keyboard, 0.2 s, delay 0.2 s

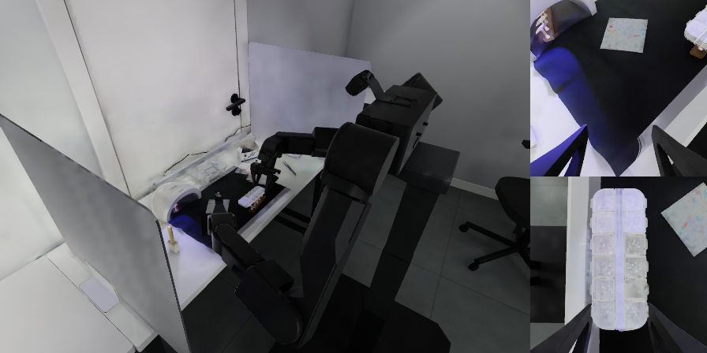R -18 687 924, -27 88 -38, -83 -1 56, 51. L -157 685 704, -21 72 67, 98 10 20, 62. Camera 760, 0 56 83, 100 0 0

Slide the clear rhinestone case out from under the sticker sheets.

R> a16 r1 s16 q5 x4 L> d2 f2 s2 k2 e3 l1
